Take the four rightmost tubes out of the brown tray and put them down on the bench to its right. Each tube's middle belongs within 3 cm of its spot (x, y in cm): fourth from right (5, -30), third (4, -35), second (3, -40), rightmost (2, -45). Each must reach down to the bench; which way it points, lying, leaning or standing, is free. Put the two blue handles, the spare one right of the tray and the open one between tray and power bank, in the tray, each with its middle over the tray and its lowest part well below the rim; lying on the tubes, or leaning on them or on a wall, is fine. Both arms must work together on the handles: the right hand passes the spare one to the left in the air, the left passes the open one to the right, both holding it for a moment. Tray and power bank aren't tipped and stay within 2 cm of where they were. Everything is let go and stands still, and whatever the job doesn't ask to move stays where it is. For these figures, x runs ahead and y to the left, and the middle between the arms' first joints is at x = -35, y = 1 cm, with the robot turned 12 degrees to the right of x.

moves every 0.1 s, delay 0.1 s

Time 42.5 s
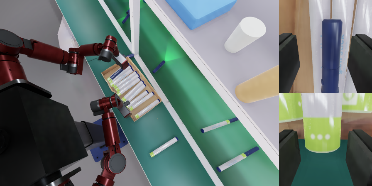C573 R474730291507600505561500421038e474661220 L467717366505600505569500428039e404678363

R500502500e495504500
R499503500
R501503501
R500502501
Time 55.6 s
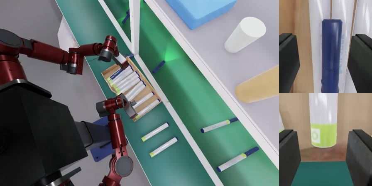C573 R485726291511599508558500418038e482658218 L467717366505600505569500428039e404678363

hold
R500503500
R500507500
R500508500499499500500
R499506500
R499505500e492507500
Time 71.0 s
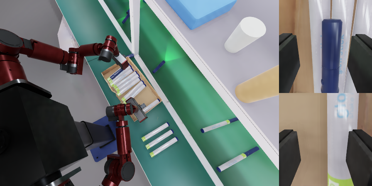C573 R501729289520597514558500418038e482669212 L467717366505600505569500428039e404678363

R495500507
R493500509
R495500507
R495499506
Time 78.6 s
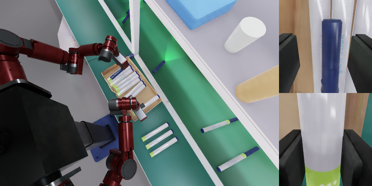C573 R496719284505600503559500419025e485659216 L467717366505600505569500428039e404678363

R501492501
R500497501
hold
hold
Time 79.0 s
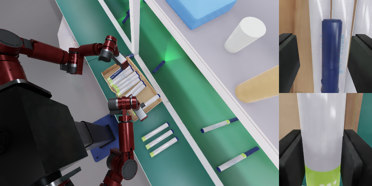C573 R497716284505600503559500419025e486658216 L467717366505600505569500428039e404678363

R501501498500499501500e501502498
R503502491500496502500e505510493
R508504481500494503500e509521484
R515506471502493504500e511531476
R524507460503494504500e511539467
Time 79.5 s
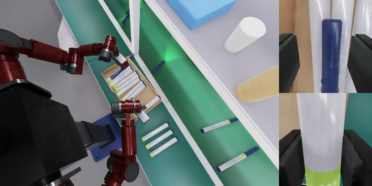C573 R500716279502600504564501424025e488663212 L467717366505600505569500428039e404678363

R534508447503497502500e508542461
R543509433503501501500e503544455
R546511419502506500500e498543452
R543513408500510499500e494539451
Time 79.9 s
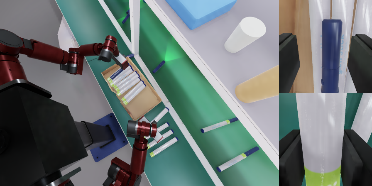C573 R516719254501600508567505426025e491680196 L467717366505600505569500428039e404678363

R535512403498512498500e491534453
R525510409497513498500e489527458
R515507426497511498500e490519468
R506504455498507499500e494511481
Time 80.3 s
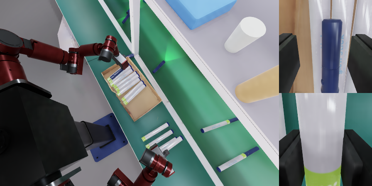C573 R530723217505600504554501416025e488692179 L467717366505600505569500428039e404678363

R501502483e498504492
R501501497
R500500500
hold
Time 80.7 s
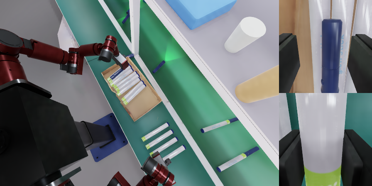C573 R531723209506600503550500413025e487695174 L467717366505600505569500428039e404678363

hold
R500505500
R500509499
R500509499e505500486
R500508499499499501500e507499483
R501508496
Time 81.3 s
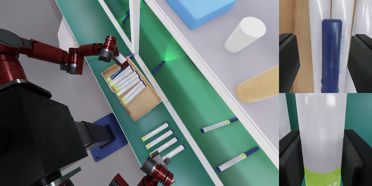C573 R531727209505600503550500414025e487695171 L467717366505600505569500428039e404678363

R500507499
R499506499
R500506499e505499487
R500506500e507498485
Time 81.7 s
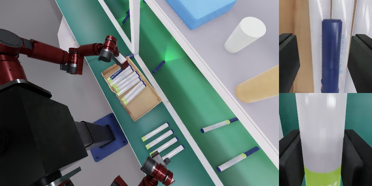C573 R531729209505600503551500414025e487695168 L467717366505600505569500428039e404678363

R501505497
R500504499
R500504499
R500504499e504499492
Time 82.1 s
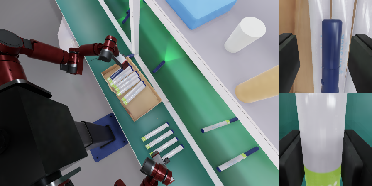C573 R531731209505600502551500414025e489695165 L467717366505600505569500428039e404678363

R499503500e505498491
R501502498
R501502499
R500503500
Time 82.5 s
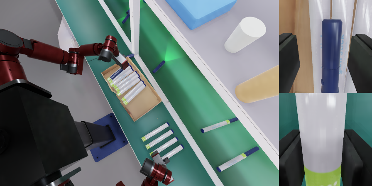C573 R531733209505600502551500414025e490695162 L467717366505600505569500428039e404678363

R499503500
R499502500
R500502500e504498493
R500502500e505497492
